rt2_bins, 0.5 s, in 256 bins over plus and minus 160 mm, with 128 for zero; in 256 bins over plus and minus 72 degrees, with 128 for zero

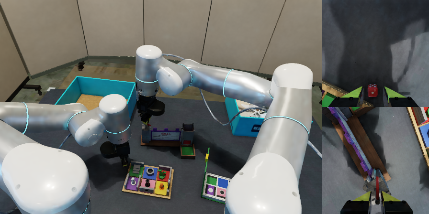R 766 101 146, 0 0 -100, -90 43 0, 14. L 607 178 27, 0 0 -100, 92 39 0, 28. Camera 15 -3 911, 75 3 -66, 7 -100 4

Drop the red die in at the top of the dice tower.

0 128 128 128 128 128 128 215 128 127 124 128 128 129 239
